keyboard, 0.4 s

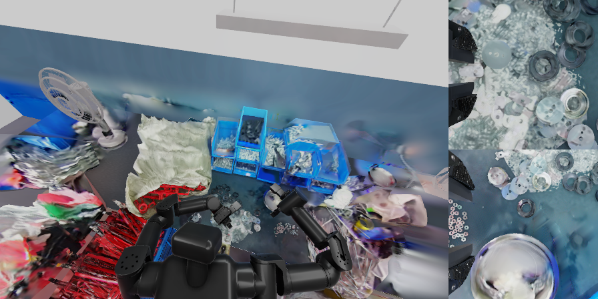R 370 1075 424, -11 99 13, 77 0 63, 58. L 56 1212 393, 15 98 15, 63 2 -78, 26. Camera 1234, 2 75 66, 100 -3 0

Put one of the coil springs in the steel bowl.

R> a40 f7 w1 q6 x1 L> a22 r38 w1 k1 q5 x1
